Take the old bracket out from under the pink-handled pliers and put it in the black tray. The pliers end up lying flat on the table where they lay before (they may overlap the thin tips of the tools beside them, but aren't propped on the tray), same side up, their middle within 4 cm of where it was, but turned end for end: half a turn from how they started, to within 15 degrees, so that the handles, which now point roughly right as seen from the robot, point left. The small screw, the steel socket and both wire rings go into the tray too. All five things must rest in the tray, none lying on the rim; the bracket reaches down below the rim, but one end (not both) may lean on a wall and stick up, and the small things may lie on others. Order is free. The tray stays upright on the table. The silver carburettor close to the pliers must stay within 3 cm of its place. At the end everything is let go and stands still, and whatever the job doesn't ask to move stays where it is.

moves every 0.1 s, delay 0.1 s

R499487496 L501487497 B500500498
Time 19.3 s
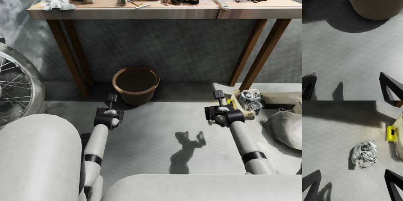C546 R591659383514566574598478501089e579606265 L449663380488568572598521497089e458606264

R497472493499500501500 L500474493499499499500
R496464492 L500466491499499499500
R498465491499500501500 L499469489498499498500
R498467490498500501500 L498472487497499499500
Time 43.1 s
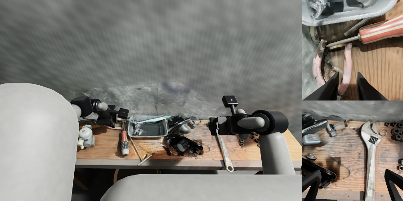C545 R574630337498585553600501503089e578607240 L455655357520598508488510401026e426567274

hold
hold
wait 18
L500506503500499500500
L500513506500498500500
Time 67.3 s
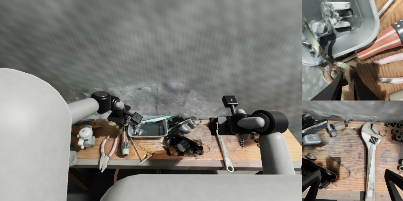C545 R574630337498585553600501503089e578607240 L468653356502600504458504410015e431561281

L532499502502514499490
L534499503502513499490
L535500503503515500490
L532500502502514499490
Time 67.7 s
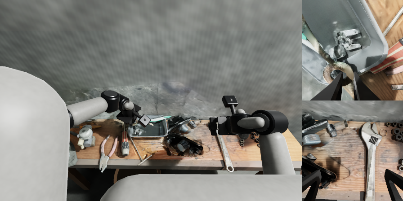C545 R574630337498585553600501503089e578607240 L479652357503600507442507419015e434563284

L530505501501513499490
L526509502502511500490
L523510502502510500490
L517505500501506498490
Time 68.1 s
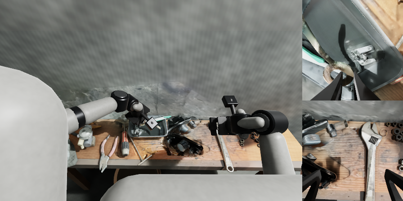C545 R574630337498585553600501503089e578607240 L489655358504600508430508429015e439565287

L511507499500503498490
L505512498
L504514499
L506511498
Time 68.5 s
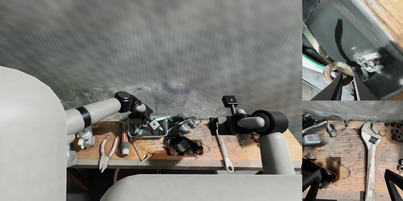C545 R574630337498585553600501503089e578607240 L491657359504600508427509432015e442567289

L507510497
L506509498
L506509499
L505509498
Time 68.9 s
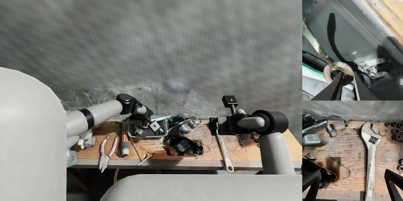C545 R574630337498585553600501503089e578607240 L492660359504600508427509432015e444568289

L505507497
L504505496500501499514
L505502497501501499508
L504502498501501499506
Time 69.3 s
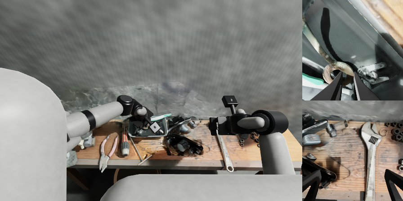C545 R574630337498585553600501503089e578607240 L492662359505600508427509432019e445569289

L503502497
L502502497
L501502496
L501502497
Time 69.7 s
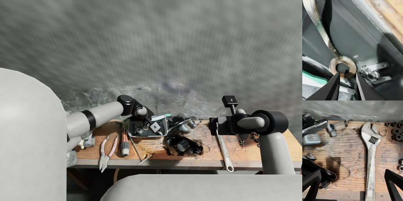C545 R574630337498585553600501503089e578607240 L493662360505599509427510432023e445569289

L501501498
hold
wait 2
L498480497
L496461495
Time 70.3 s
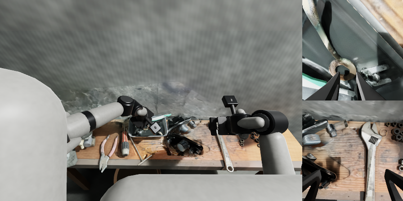C545 R574630337498585553600501503089e578607240 L493662359506599510427511433023e444569288

L483467486499505501526
L470482482499510502526
L470495479498510502516
L474499477498510501500
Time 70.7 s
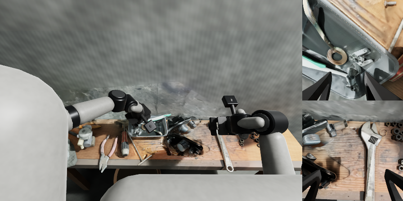C545 R574630337498585553600501503089e578607240 L487652354506599509421510440046e435562285

L478498476499511500500
L476497476500511500500
L470498477500511501500
L469498477500512502500
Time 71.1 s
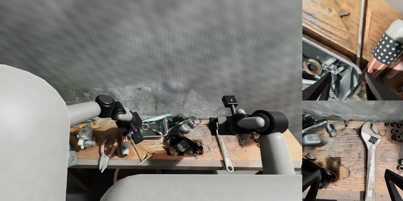C545 R574630337498585553600501503089e578607240 L479653343508600505413510452047e429557280

L473498478500512502500
L474498478500512501500
L473498477500512500500
L472498477499511501500
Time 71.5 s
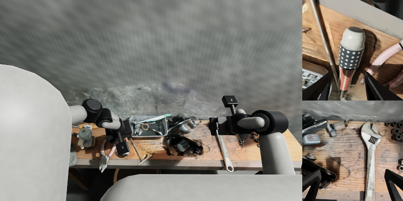C545 R574630337498585553600501503089e578607240 L469654333508600504406509468047e424551275

L472499476499511501500
L474498477500512501500
L475498478500511501500
L483499486499507501500
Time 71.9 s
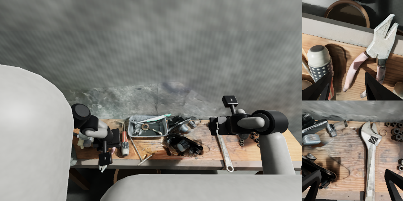C545 R574630337498585553600501503089e578607240 L459655324508600502402508484047e420547271

L487499489499505501500
L489499489500505500500
L487499487500505500500
L488499488499505501500
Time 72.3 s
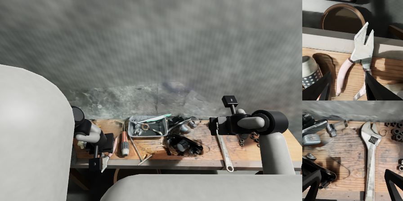C545 R574630337498585553600501503089e578607240 L453654320507600502401507492047e419544269

L492500490499504500500
L495500492499503500500
L494500492499503500500
L495499492
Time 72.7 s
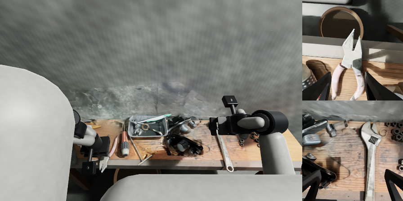C545 R574630337498585553600501503089e578607240 L450655317507600501400507497047e418543267

L495499492499502500500
L495500493499502501500
L497500495
L500499497
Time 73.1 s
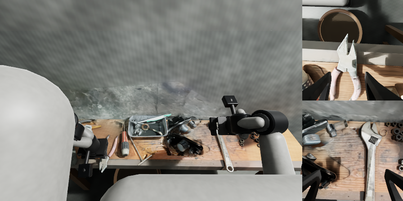C545 R574630337498585553600501503089e578607240 L448655315506600500400506500047e417542267

L500499498
L500499498
L500499498
L500498498
L500498499
hold
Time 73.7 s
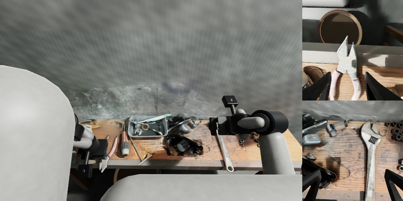C545 R574630337498585553600501503089e578607240 L448655314506600500400506500047e417542266

hold
hold
L502507500500499500500
L504515499500498500500
L504518498
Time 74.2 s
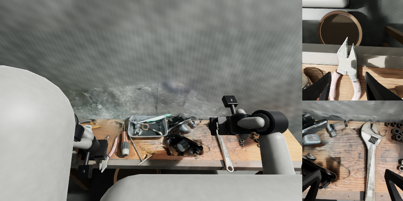C545 R574630337498585553600501503089e578607240 L449656314507600499400507500047e418543267

L504516499
L500513501
L501512502
L501509503
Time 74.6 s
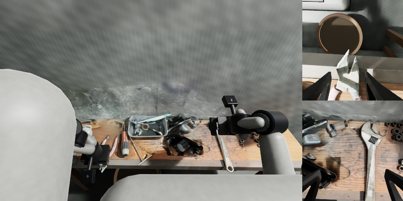C545 R574630337498585553600501503089e578607240 L449663312506600498400506499047e419547268

L502507503
L501503503
L500501504
L500499504501499499460
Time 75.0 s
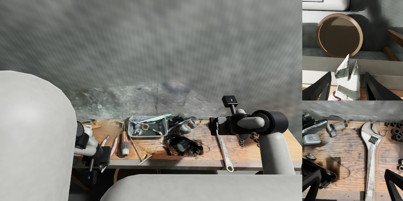C545 R574630337498585553600501503089e578607240 L450665312506600498400506499047e419550268

L500499503501499500460
L500500502501499500467
L500499502501499500468
L499499501501499500468
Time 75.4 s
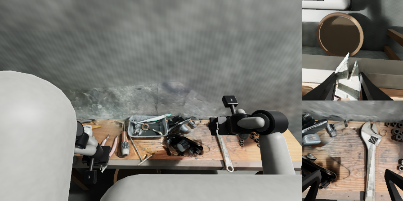C545 R574630337498585553600501503089e578607240 L450665313507600499400507499033e419550268

L500499501501500500468
L499493501
L499487502
L500477505
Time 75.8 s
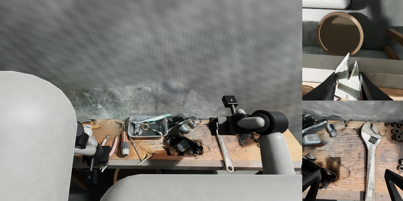C545 R574630337498585553600501503089e578607240 L450665312507600499400507499033e419549268

L501468511
L500476510
L498488507
L498496501
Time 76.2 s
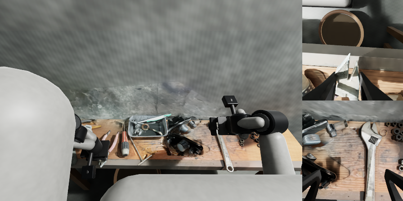C545 R574630337498585553600501503089e578607240 L450658315507600500400507499032e418544267

L499497500
L499497500
L500497500
L500497501
L501497502
L501497501
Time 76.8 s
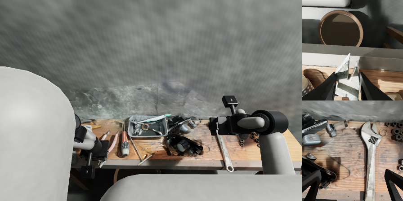C545 R574630337498585553600501503089e578607240 L450657315507600500400507499032e418544267

L501498500
hold
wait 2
L500496510500492500490
L501493520501484500490
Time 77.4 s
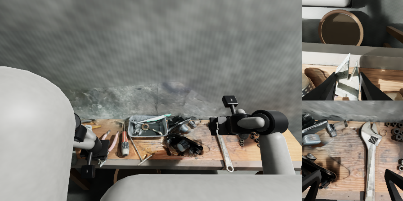C545 R574630337498585553600501503089e578607240 L450657315507600499400507497032e418544267

L502492527502480500490
L505492528503481500490
L508494525502482499490
L508494523502481500490
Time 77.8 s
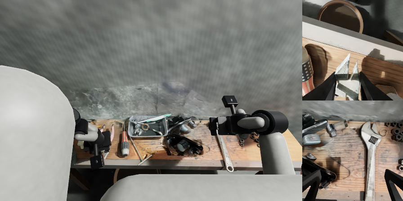C545 R574630337498585553600501503089e578607240 L452655323507600502404507472032e418544268

L509494523503481500490
L510495522502481500490
L514495522502482499490
L514497521502482499490
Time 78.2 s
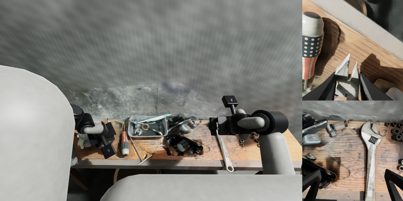C545 R574630337498585553600501503089e578607240 L454653331505600506416507447032e419546270

L513499518502482499490
L512499518502481499490
L513501516501481499490
L512502517501481499490
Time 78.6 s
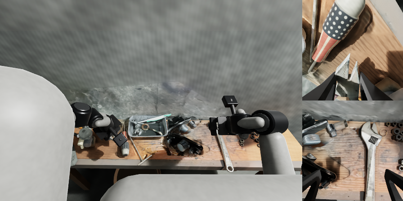C545 R574630337498585553600501503089e578607240 L458652340503599511433510427032e421549271

L511503518502482499490
L510503517502482498490
L506505517501481498490
L503506518501481499490
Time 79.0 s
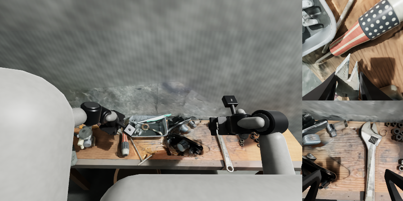C545 R574630337498585553600501503089e578607240 L462652347501599514454513412032e423554274

L499507519501481500490
L499508518501481499490
L496509519501481499490
L493511519501481499490
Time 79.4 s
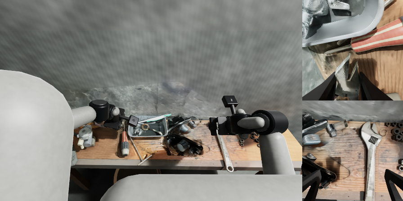C545 R574630337498585553600501503089e578607240 L460655355497599516479515403032e427560277

L496508511501489500490
L496509507501492500490
L494510508501492500490
L492510510501491499490
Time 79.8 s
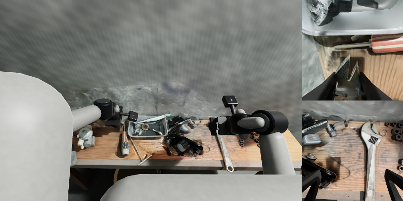C545 R574630337498585553600501503089e578607240 L458658360495599516495515401032e431565280

L495507507501494500490
L499507503501497500490
L500508501
L499508502
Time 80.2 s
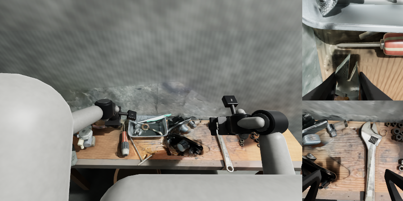C545 R574630337498585553600501503089e578607240 L456661362495599515502515401032e433567281

L497508501
L498508501
L498507502
L498505502
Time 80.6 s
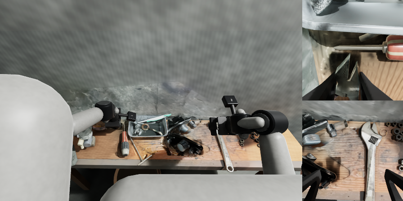C545 R574630337498585553600501503089e578607240 L455664361495599514503515401032e434569281

L499502502501500500519
L500501502501500500519
L500501501501500501518
L500502500
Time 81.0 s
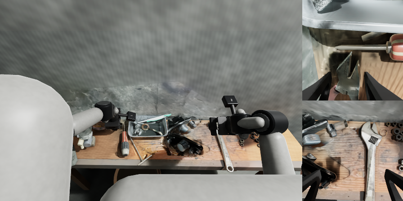C545 R574630337498585553600501503089e578607240 L455664362495599515503515401048e435569281

hold
hold
L500502498
hold
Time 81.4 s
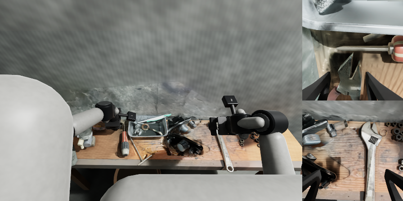C545 R574630337498585553600501503089e578607240 L455664362495599516503516401049e435570281

hold
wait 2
L501485497500499499500
L502471495
L512465486498492496473
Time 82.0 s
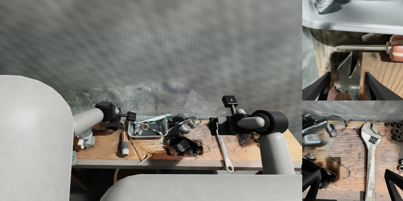C545 R574630337498585553600501503089e578607240 L456662362495598516504517401049e434569280

L517465480497484494473
L526477475497485493484
L528490473497488494500
L526497472497489495500
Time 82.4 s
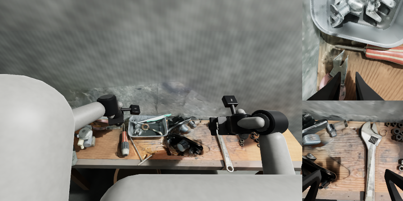C545 R574630337498585553600501503089e578607240 L463650355499599515523515404021e429565278

L527501469496489495500
L528500471497489495500
L529500472497489494500
L533500472497490493500
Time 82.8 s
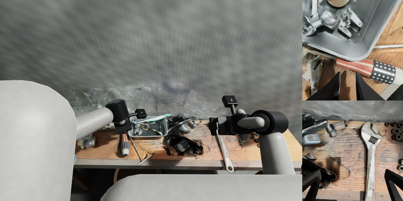C545 R574630337498585553600501503089e578607240 L473651344502599511539509408021e430570275

L531499474498489494500
L531500473497489494500
L530505475497490494500
L526509480498492495500
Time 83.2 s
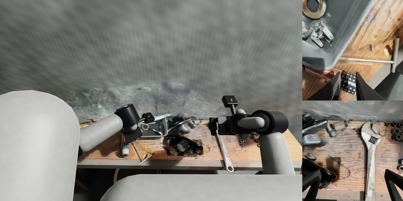C545 R574630337498585553600501503089e578607240 L484651334507599510553505416021e434579270

L522509483498494496500
L516505489498496497500
L510505497
L505507502
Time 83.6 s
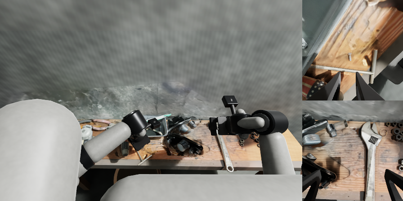C545 R574630337498585553600501503089e578607240 L491655329511599508560500420021e439587267

L503510501
L502508501
L503505503
L503505503
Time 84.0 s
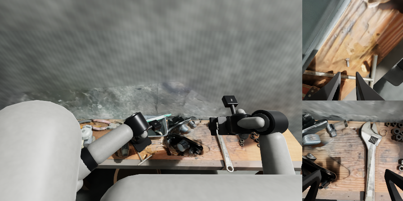C545 R574630337498585553600501503089e578607240 L492659329511599507560499420021e440589266

L503505502e500497503
L503505502e500497503
L502502501
L502497504
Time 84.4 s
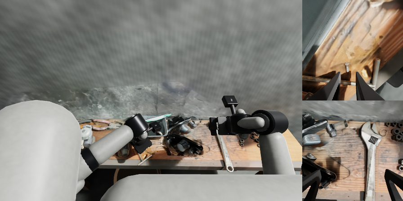C545 R574630337498585553600501503089e578607240 L492662328511599507561499421021e441589267

L502496503
L502496503
L501496503
L501496503
L501497502
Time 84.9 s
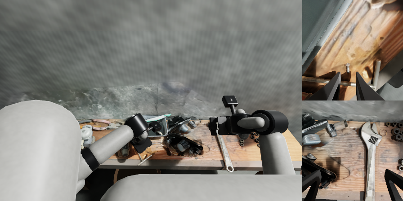C545 R574630337498585553600501503089e578607240 L492662329511599507561499421021e441589267

L501498501
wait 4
L501503500
L502506500
L501506499
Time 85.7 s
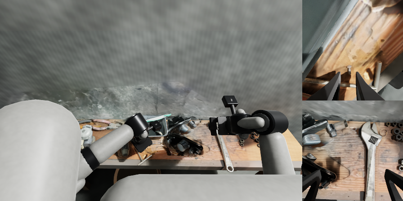C545 R574630337498585553600501503089e578607240 L493662330511599508560500420021e442589267

L501506498
L501507498
L500507497
L500506497
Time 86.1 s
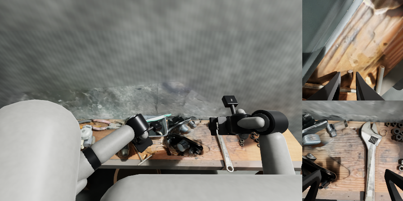C545 R574630337498585553600501503089e578607240 L493664331512599508560500420021e443590267

L500506497
L500506498
L500505497
L499504497
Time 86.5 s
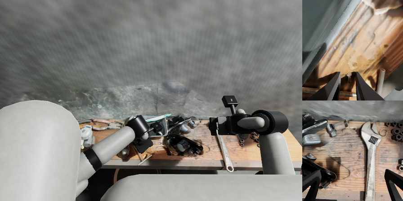C545 R574630337498585553600501503089e578607240 L494665331512599508560499420021e443590267

L499502498e498497501
L499502498e498496501
L500502496
L500502496
